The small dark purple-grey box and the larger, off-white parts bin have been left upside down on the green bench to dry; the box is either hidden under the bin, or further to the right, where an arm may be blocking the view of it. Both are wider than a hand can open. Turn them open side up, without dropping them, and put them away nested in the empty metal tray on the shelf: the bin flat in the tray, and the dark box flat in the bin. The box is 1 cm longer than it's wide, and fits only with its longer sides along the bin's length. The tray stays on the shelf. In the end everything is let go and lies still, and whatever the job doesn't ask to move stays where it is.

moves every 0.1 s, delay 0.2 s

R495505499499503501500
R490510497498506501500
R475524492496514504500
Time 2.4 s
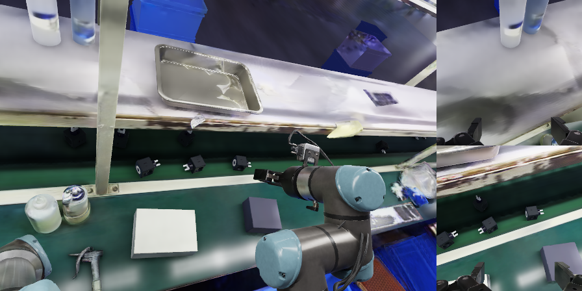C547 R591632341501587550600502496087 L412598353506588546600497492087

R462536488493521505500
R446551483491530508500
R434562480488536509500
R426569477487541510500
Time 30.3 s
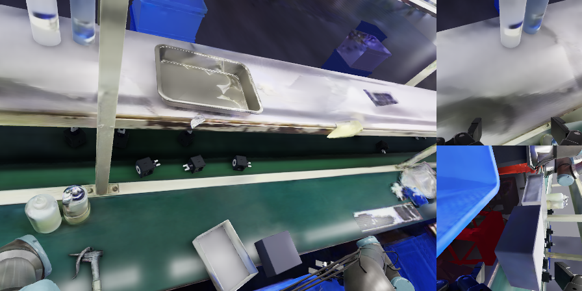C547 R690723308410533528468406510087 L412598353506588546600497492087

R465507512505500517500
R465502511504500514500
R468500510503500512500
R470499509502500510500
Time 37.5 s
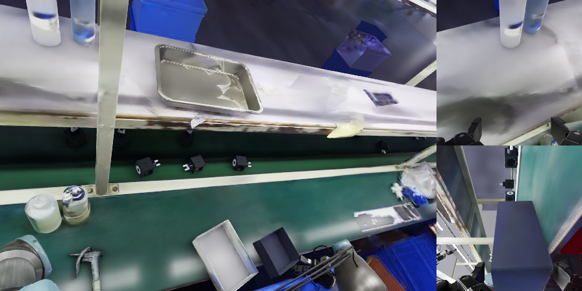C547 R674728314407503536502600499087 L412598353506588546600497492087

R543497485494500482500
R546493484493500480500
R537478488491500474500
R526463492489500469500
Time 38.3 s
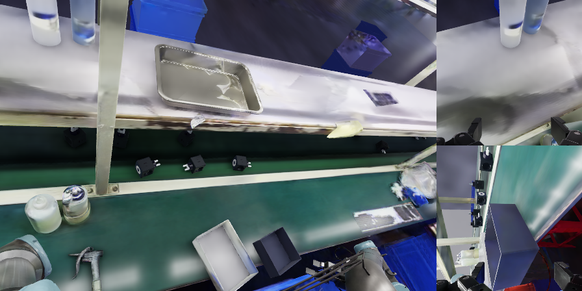C547 R688721308414538533536592486087 L412598353506588546600497492087

R484462520500469443476
R481473523503462444476
R480482526505457445471
R479486528505454447477
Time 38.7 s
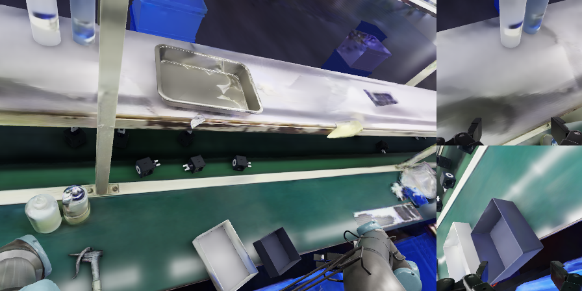C547 R685709311435574517574567491077 L412598353506588546600497492087

R481489527505456451475
R482490525504458455479
R486492520504467464484
R489493516503474472489
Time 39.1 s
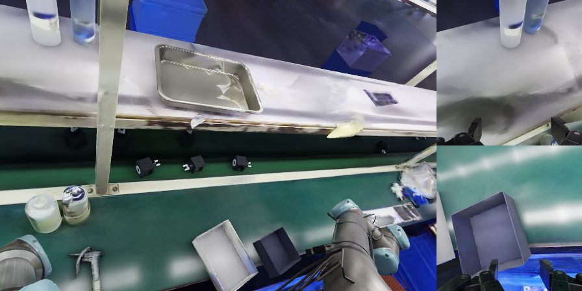C547 R680706317470595501593529524053 L412598353506588546600497492087

R492495510502483482494
R495496507501490489500
R497497504501495494500
R498498502501497497500
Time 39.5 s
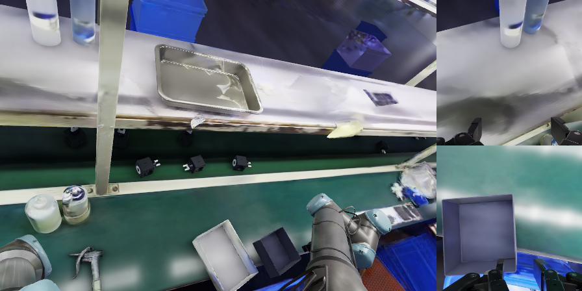C547 R678705321495600499589505546041 L412598353506588546600497492087

R499498501
hold
hold
hold
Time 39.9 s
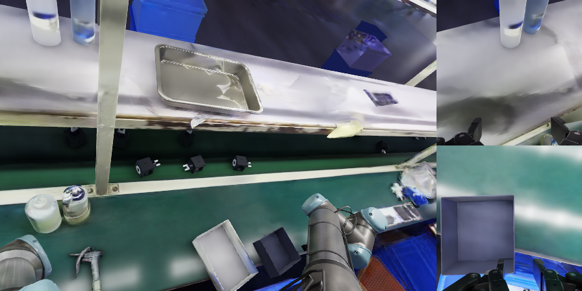C547 R677704322499600500587501549040 L412598353506588546600497492087

hold
R498504503
R496509506
R490522513
R484534519
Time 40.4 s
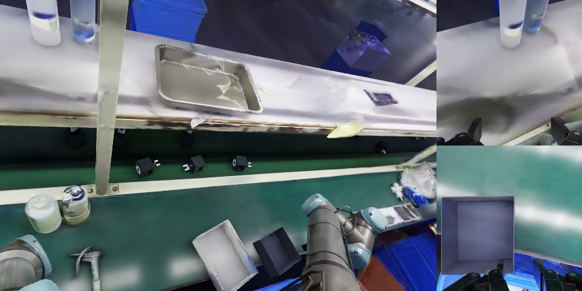C547 R677704322499600500587501550040 L412598353506588546600497492087

R483544519
R485550517
R489546511499500501495
R493540507499500501495
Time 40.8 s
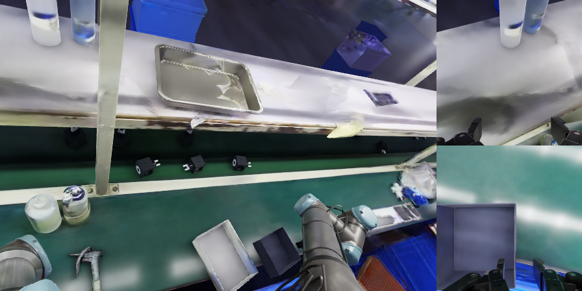C547 R674710326499600500587500550040 L412598353506588546600497492087

R496530503499500501460
R498521501499500501460
R499514500500500500463
R499508500500500500465
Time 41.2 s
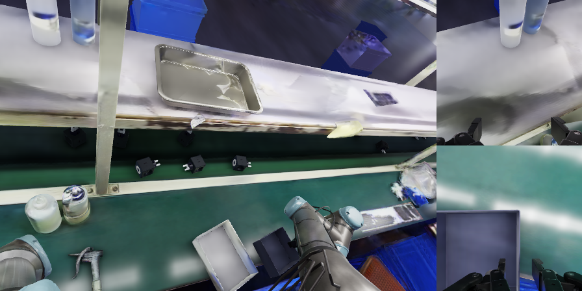C547 R672720328499600500587501550036 L412598353506588546600497492087

R499505500500500500475
R499503500500500500490
R499503499499500501495
R499501499499500501495
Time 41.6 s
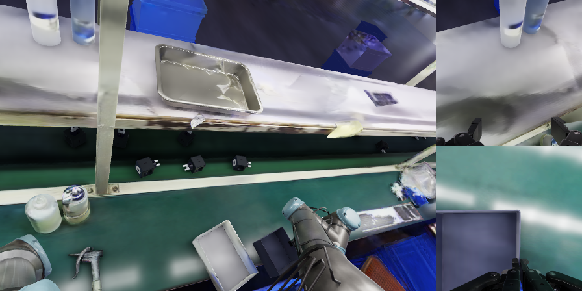C547 R672722328499600500587501550005 L412598353506588546600497492087

R499501499499500501495
hold
hold
hold
R500495500
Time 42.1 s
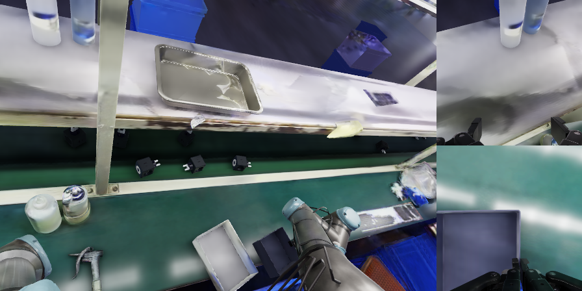C547 R672722328499600500586501550005 L412598353506588546600497492087

R500488500
R500468500
R500449500
R488439498
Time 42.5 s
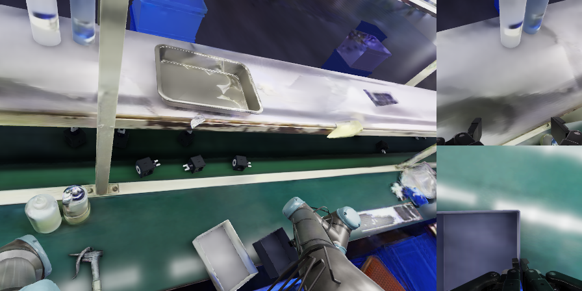C547 R672721328498600499586502550005 L412598353506588546600497492087

R476436495
R451450490
R430464485500499500495
R412479481500498501495
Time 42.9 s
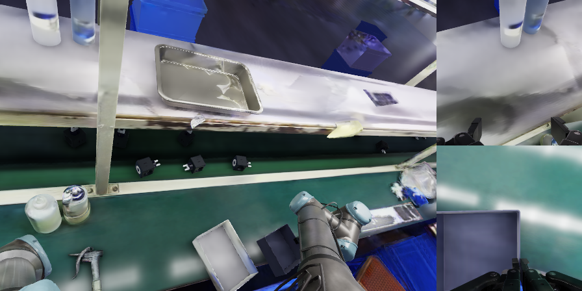C547 R668706327498600499586502550005 L412598353506588546600497492087

R400490478
R394497476500497501495
R391501475499497501495
R397502476499497501495
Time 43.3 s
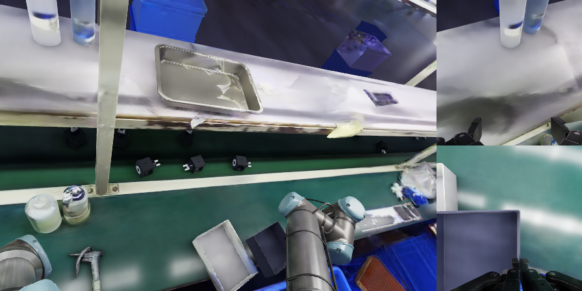C547 R650701324498600499586503551005 L412598353506588546600497492087

R403503477
R423503481
R440502485
R462502489
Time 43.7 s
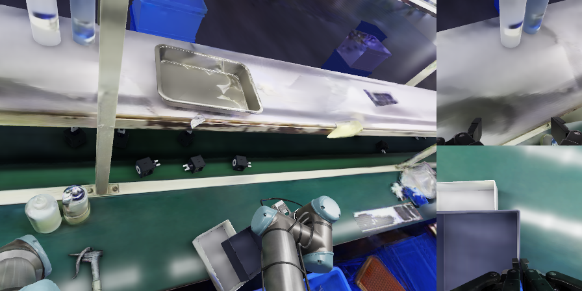C547 R622701319497600498584504554005 L412598353506588546600497492087

R478501493
R488501496
R494501498
R497500499
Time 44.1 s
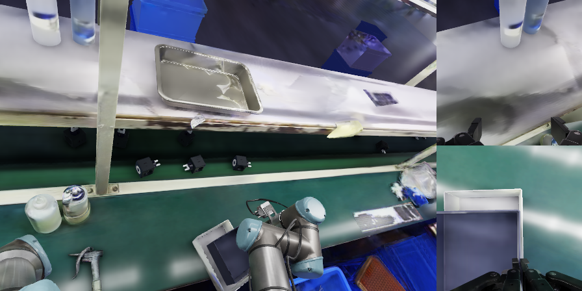C547 R613702317497600498584504554005 L412598353506588546600497492087

hold
hold
hold
hold
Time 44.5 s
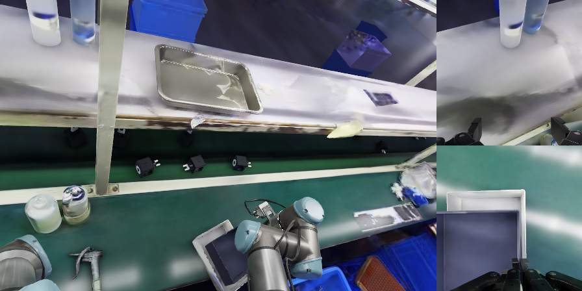C547 R612702316497600498584504554005 L412598353506588546600497492087

hold
R501503503500499500495
R501506506
R501509508500498500495
R500511510
R500510508
R500511506
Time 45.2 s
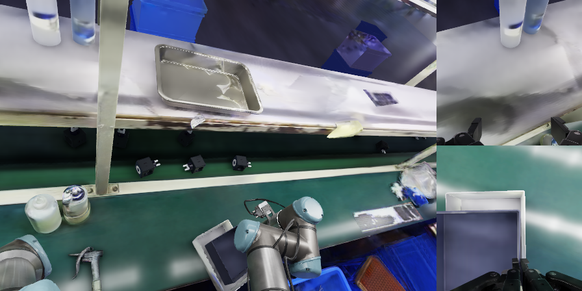C547 R612703318497600498584504554005 L412598353506588546600497492087

R500512504
R500514502
R500515501
R500516501
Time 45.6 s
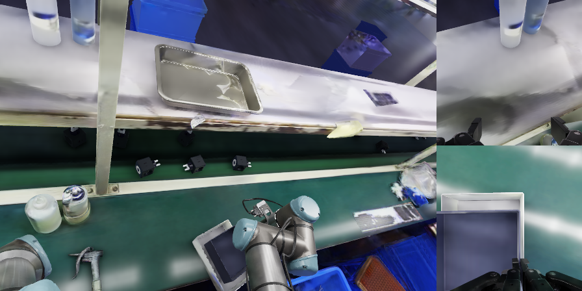C547 R612705319497600498583504555005 L412598353506588546600497492087

R500517501
R500517501
R500517501
R500517500
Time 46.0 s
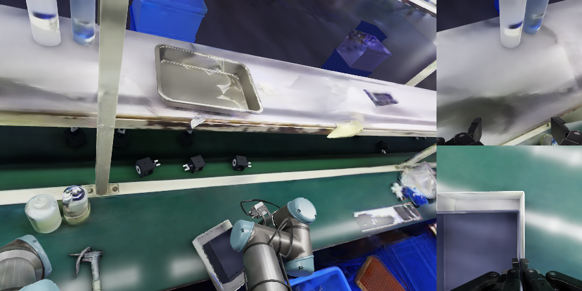C547 R612709319497600498583504555005 L412598353506588546600497492087

R500517500
R500517500
R500517500
R500517501
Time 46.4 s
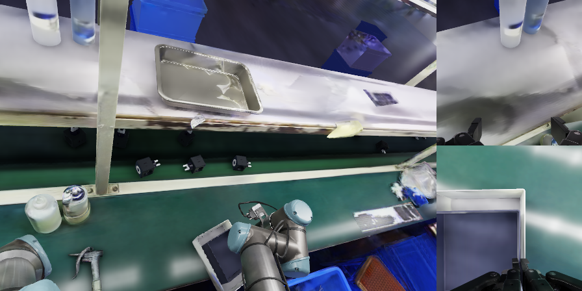C547 R612714319497600498583504555005 L412598353506588546600497492087

R500517501
R500514501
R500512500
R500510500
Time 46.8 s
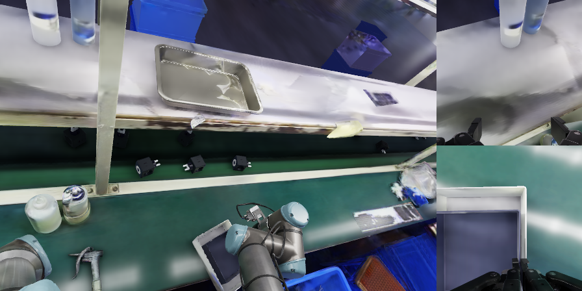C547 R612717319497600498583504555005 L412598353506588546600497492087

R500508500
R500507500
R500506501
R500505501
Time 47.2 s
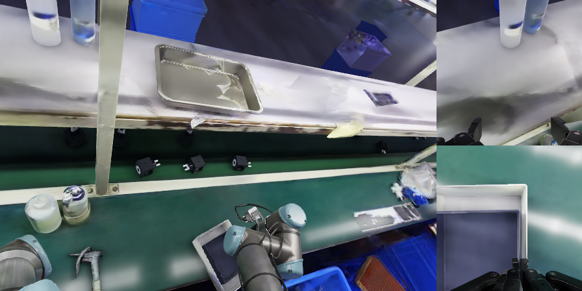C547 R612720319497600498583504555005 L412598353506588546600497492087

R500505501
R500505500
R500500500
R500500500
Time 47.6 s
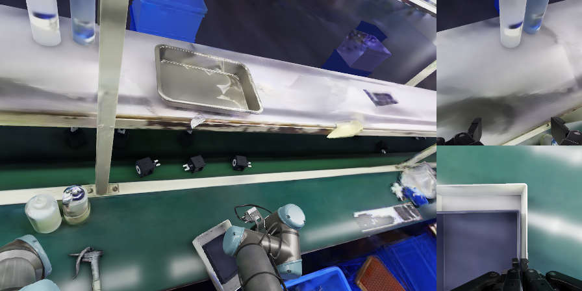C547 R612720319497600498583503555005 L412598353506588546600497492087

hold
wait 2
R501499500500500500535
R501499500500500500535
R501499500500500500535
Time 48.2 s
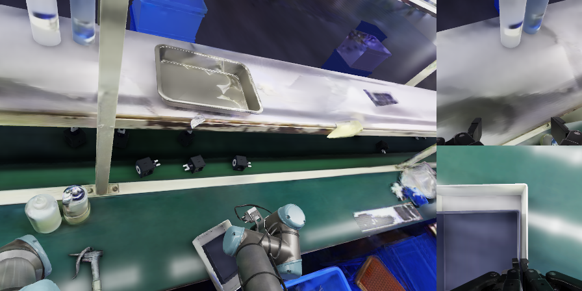C547 R612720319497600498583504555005 L412598353506588546600497492087

R501499500500500500535
R500499501500500500527
R500499501500500500512
R500500502503500502500
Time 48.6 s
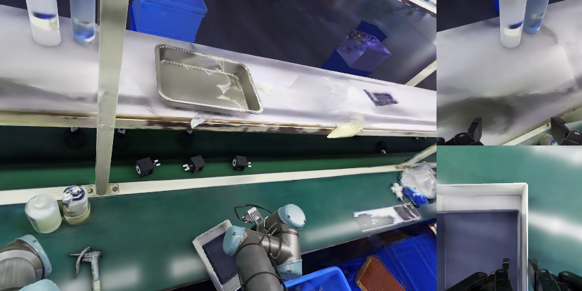C547 R612720319497600498583504555034 L412598353506588546600497492087

R500502502506500503500
R501507503513500509500
R501512502520500514500
R501515503525501518500
